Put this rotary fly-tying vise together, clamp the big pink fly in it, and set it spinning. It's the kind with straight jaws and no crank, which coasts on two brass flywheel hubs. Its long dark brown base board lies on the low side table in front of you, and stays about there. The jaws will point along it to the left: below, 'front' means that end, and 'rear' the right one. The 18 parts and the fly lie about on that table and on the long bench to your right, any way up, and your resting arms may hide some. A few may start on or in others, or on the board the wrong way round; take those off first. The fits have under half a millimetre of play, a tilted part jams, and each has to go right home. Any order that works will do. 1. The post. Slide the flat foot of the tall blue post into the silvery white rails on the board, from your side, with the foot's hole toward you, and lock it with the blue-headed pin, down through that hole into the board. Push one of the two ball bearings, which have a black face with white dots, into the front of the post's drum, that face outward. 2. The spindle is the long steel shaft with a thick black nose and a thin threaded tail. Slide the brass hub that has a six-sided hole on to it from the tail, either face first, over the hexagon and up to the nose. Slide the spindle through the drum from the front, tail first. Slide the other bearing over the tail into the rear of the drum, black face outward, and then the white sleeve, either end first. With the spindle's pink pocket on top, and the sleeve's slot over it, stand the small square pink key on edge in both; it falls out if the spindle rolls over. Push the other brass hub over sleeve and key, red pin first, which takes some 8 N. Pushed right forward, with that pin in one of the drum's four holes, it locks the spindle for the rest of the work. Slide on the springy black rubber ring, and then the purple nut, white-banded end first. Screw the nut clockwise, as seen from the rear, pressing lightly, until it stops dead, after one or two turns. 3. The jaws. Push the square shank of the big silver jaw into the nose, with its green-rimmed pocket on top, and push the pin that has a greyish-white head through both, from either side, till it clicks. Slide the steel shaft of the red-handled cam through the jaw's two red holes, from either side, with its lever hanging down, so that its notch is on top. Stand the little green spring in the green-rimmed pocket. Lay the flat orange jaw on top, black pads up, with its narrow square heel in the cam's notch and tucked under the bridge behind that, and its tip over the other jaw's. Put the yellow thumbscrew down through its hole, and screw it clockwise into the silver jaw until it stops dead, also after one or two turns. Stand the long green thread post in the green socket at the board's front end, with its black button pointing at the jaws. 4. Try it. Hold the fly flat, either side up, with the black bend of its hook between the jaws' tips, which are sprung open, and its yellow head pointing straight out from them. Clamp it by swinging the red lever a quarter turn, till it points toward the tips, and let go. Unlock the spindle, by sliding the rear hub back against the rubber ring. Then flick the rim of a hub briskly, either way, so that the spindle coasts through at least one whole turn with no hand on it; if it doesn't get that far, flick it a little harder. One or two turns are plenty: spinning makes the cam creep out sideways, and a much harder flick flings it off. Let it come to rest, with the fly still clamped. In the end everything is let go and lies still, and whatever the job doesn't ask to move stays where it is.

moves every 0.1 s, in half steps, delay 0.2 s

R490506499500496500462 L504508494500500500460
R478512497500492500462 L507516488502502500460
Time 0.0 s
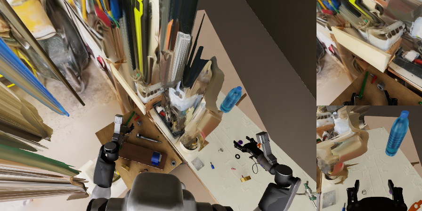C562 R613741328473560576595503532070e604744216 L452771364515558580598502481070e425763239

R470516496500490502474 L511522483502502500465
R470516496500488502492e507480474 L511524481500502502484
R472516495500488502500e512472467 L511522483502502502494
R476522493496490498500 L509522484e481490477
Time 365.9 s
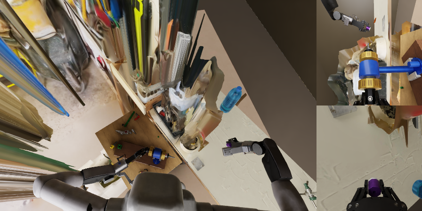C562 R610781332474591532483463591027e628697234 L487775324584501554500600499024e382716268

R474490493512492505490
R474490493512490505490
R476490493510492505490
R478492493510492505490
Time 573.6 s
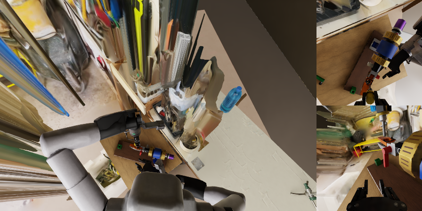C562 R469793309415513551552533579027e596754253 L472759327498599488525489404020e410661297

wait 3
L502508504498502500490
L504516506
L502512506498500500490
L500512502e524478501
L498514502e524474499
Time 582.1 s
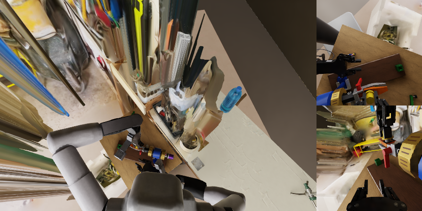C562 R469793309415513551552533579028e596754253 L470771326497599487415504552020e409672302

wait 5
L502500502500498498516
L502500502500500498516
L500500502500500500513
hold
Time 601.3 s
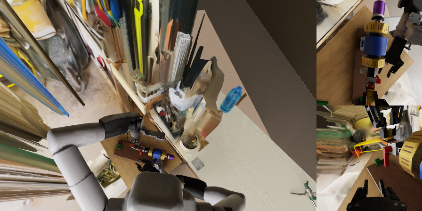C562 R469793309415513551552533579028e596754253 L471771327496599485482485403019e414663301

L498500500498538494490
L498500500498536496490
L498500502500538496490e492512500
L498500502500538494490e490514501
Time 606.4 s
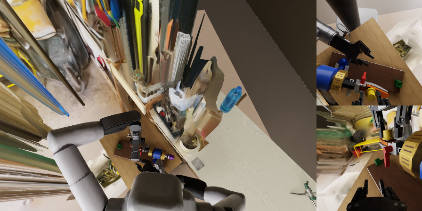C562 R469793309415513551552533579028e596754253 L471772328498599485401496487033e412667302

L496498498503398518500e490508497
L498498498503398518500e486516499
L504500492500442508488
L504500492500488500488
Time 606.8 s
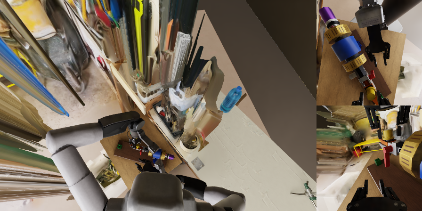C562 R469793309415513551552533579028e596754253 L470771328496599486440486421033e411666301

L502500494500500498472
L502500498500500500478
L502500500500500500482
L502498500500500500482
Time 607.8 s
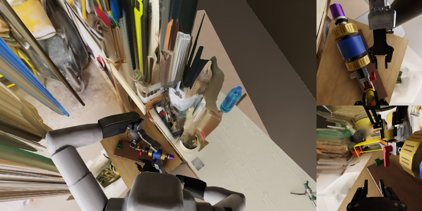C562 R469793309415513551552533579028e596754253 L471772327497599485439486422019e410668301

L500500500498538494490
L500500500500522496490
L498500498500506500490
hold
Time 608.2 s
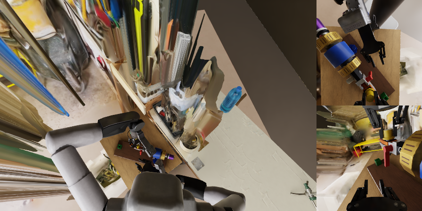C562 R469793309415513551552533579028e596754253 L471772327497599485421489440020e410668301

hold
L500500500500500500517
L500500500500500500517
L500500498500500500514
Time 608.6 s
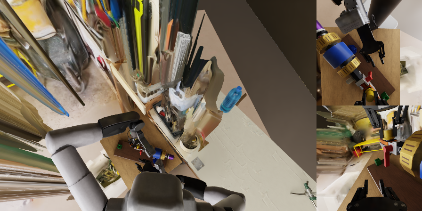C562 R469793309415513551552533579028e596754253 L471772327497599485420489441021e410668301

hold
hold
hold
hold
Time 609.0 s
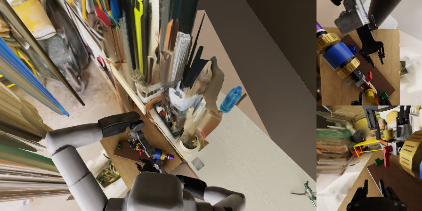C562 R469793309415513551552533579028e596754253 L471772327497599485420489441035e410668301

L500492502
L500484504
L500474504
L502466506
L502476506
L502490506e506488498
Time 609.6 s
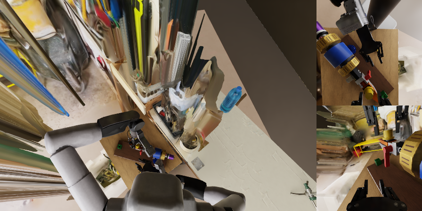C562 R469793309415513551552533579028e596754253 L470768327496599485420488441035e410666300

Le506492500
hold
hold
hold
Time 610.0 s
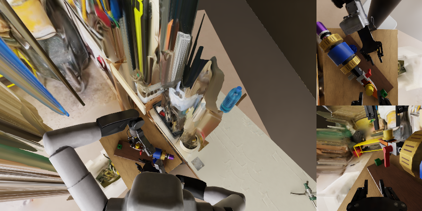C562 R469793309415513551552533579028e596754253 L471766328497599485420489441035e410665299

R510498494500500500473 L502496502500500500486
R521496489500500500473 L502494500500502500486
R527498485500500500485 L500492500500502500490
R527498483 L500492500
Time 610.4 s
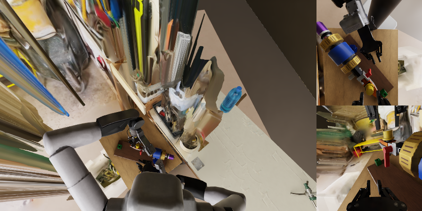C562 R470793308415512551552533579008e597753252 L471766328497599485420489441027e410664299

R527498481 L502492502
R527498483 L502492502e508486498
R517500487 L502494502e508486498
R517498487 L498496502
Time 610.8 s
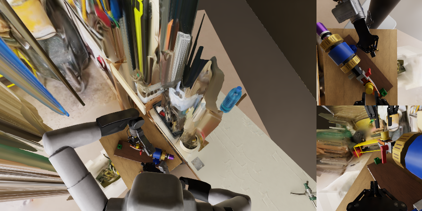C562 R475792306415512551552533579000e601750250 L471765328497599485420489441021e410664299

R523496485 L500494500
R527498483 L500492500
R527498483 L500492500
R527498481 L502492500
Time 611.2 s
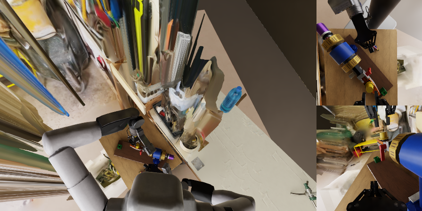C562 R479791303415512551552533579000e605748248 L471764328497599485420489441021e411662299

R525498483 L502492502
R523498483 L502492502
R523498485 L502494502
R517500487 L502494502
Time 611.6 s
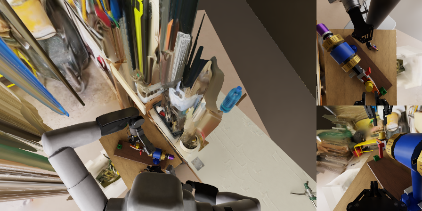C562 R484790300415512551552533579000e608744247 L471762328496599485420488441021e411661298

R515500489 L500494500
R513498489 L502494500e506488498
R515500489 L502494500e508488498
R513500489
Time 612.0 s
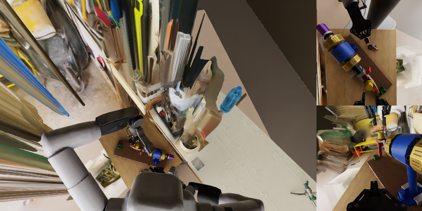C562 R488790299415512551552533579000e611742245 L471762328497599485420489441021e411661298

R513500489 L500498502
R511498489 L500498500
R512500491 L500498500
R510500492 L500498500
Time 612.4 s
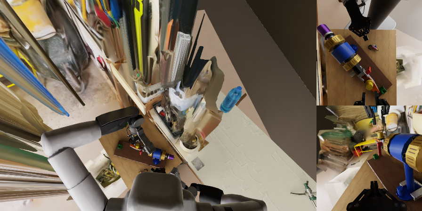C562 R490789297415512551552533579000e612740244 L471761329497599485420489441021e412660298

R510500494 L500498500
R508498494 L500496500
R508500494
R508500492
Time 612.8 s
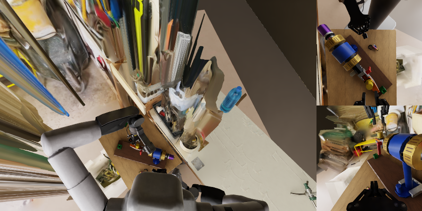C562 R492789296415512551552533579000e614739244 L471761329497599485420489441021e412659298

R510500492 L502498500
R510500494 L502496500
R508500494
R508498494
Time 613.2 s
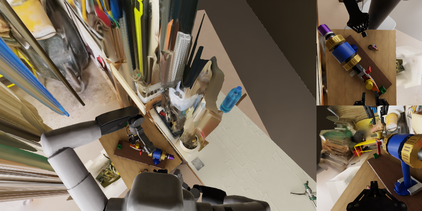C562 R494789295415512551552533579000e615737243 L471760329497599485420489441021e412659297

R508498492 L500496500
R508500494
R504502494
R502500496
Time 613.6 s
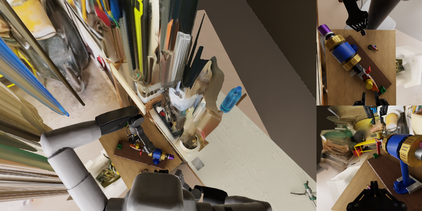C562 R495789294415512551552533579000e615736243 L471760329496599485420488441021e412659297

hold
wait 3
L503488480502484502500
L504476460504468502500
L506476452506464502500
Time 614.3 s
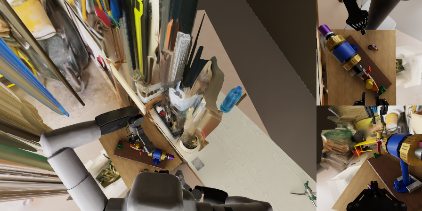C562 R495789294415512551552533579000e616736242 L471759328497599485421488439021e411659297

L504482452506464504500
L503502450504466504500
L505520450506466502500
L503542450504468502500
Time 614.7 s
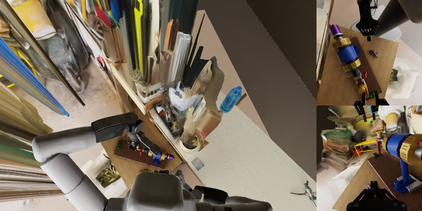C562 R495789294415512551552533579000e616736242 L472756319498599488441489420021e408656292

L504554452502470504500
L500544462500480504500e485546521
L500548466500484502500e483556523
L504562466502480500500
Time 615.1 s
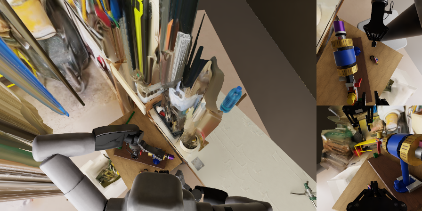C562 R495789294415512551552533579000e616736242 L473763311499600492461492408021e405660293

L502572458500478502500
L502544470498488502500
L503544472498490500500
L503558478502486500500e507542522
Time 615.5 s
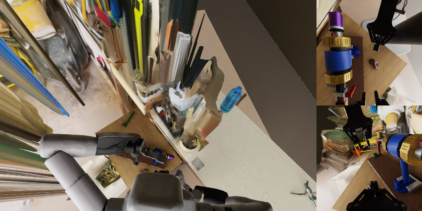C562 R495789294415512551552533579000e616736242 L473774306499600494475494403021e403671297

L500572464498484502500e509554526
L497546474498492504500
L499548472498490502500
L501554480502488502500e513540517
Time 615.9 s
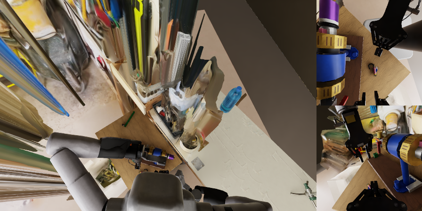C562 R495789294415512551552533579000e616736242 L474784302499600495485495401021e404679301

L500558470498488502500e519532519
L499548480500492502500
L497530486
L497524488498496500500
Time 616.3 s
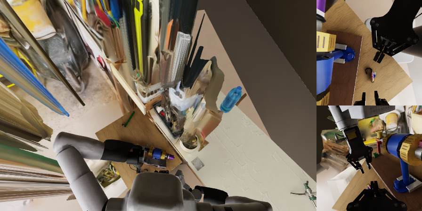C562 R495789294415512551552533579000e616736242 L474794298499600496493496400021e406686304

L500526494e523492515
L498526492e529488517
L494518500
L496516498500500502500
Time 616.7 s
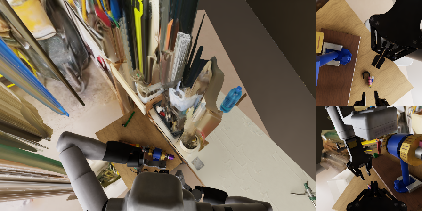C562 R495789294415512551552533579000e616736242 L475799296500600495496495400021e408689305

L498518496
L498518494500498502500
L498518496
L500512494e512500507
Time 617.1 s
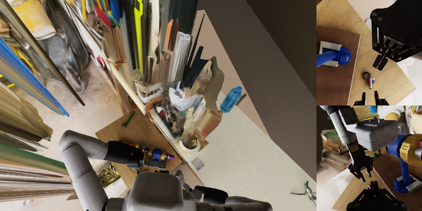C562 R495789294415512551552533579000e616736242 L474802296499600496497496400021e410689307

L500506498e510494505
hold
hold
hold
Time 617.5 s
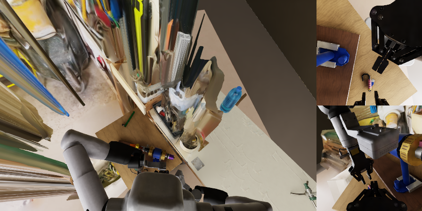C562 R495789294415512551552533579000e616736242 L474804296499600495497495400021e411690308

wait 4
L498514500504502500500
L496524498506502498500
L494526490504502498500
L494518490
L496514492
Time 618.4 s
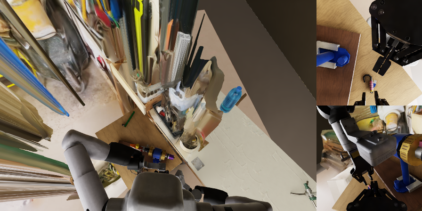C562 R495789294415512551552533579000e616736242 L474807297500600499496499400021e412691308

L498514494e492522494
L498516496e492524494
L500514494
L500512498
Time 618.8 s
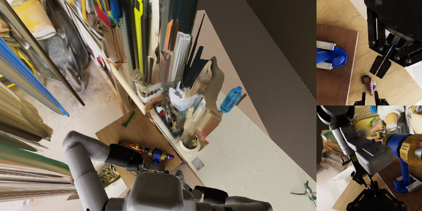C562 R495789294415512551552533579000e616736242 L473810296500600500495500400021e411694308

L502510498
L502508496
L500506496
L500504498
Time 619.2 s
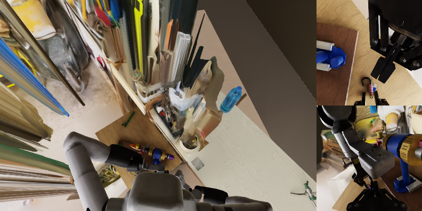C562 R495789294415512551552533579000e616736242 L473812296500600500496500400021e411696307

L500502496500500500491e494510496
L500502496500500500491e494510494
L500500496500498500494
hold
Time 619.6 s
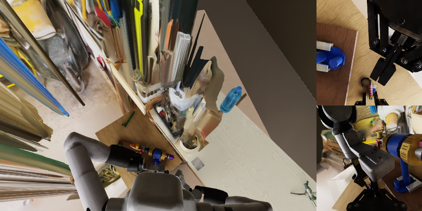C562 R495789294415512551552533579000e616736242 L473813296500600500495500400016e411697307

L500500494
L500500494
L500500496
L500500496498500500488
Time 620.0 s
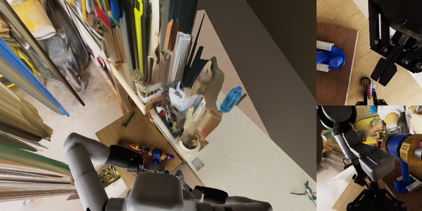C562 R495789294415512551552533579000e616736242 L473813296500600501496501400013e410698307

L500500496498500500488
L500500496498500500492
L500500498500500500492
L500500500500500500492
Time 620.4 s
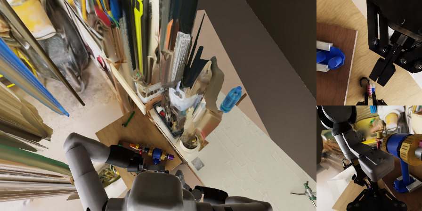C562 R495789294415512551552533579000e616736242 L473813296499600500496500400010e410698307

hold
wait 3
L500488500
L500476500
L500468500
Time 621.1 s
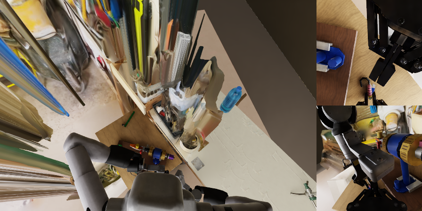C562 R495789294415512551552533579000e616736242 L473813296499600500496500400010e410698307

L500466500
L500468500
L498470504500500496492
L494472506
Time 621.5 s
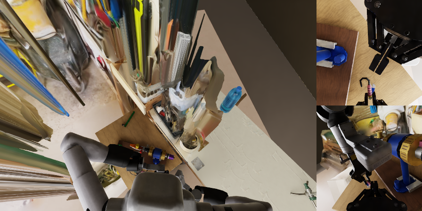C562 R495789294415512551552533579000e616736242 L473807296499600500496500400009e408694306

L491472510
L492472508500500496492
L491472510
L491472510
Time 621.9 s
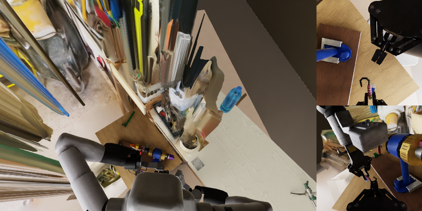C562 R495789294415512551552533579000e616736242 L472801297501600499495500400009e405690304

L493472510500500496492
L490472508
L489472511500498496492
L489472513
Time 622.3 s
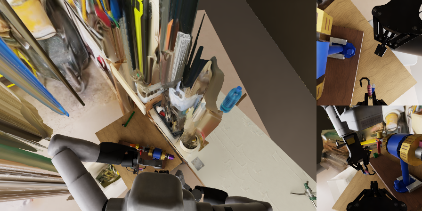C562 R495789294415512551552533579000e616736242 L470796299504600499495499400009e402684300

L489472513500500496492
L491474510
L491474510500498496492e470496469
L491472510e468502468
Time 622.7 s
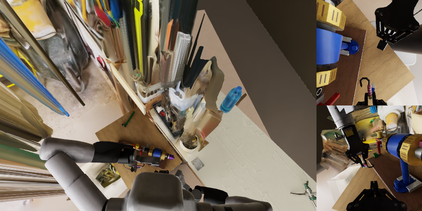C562 R495789294415512551552533579000e616736242 L468791301506600498495499400009e398679296

L495478510500498496492
L495478510500500496492
L491476512
L489474515500500496492
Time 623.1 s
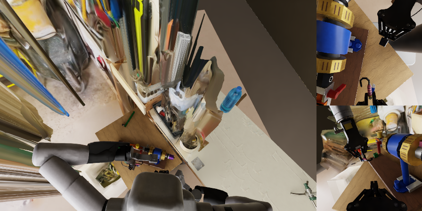C562 R495789294415512551552533579000e616736242 L466786303508600498495498400009e393678291

L489476515e474508467
L487476517500500496492e472514467
L491476514
L489474517500500496492
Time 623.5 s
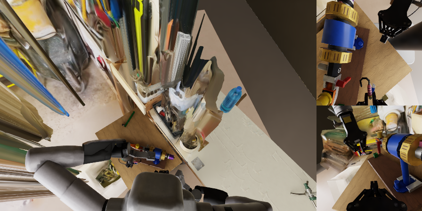C562 R495789294415512551552533579000e616736242 L464781305510599497494498400009e390677286

L491480514
R492502506502500500500 L489482517500500498492e483516481
R485502513506502500500 L487482517498502498492e481520479
R479500517508502500500 L487482517498502496492
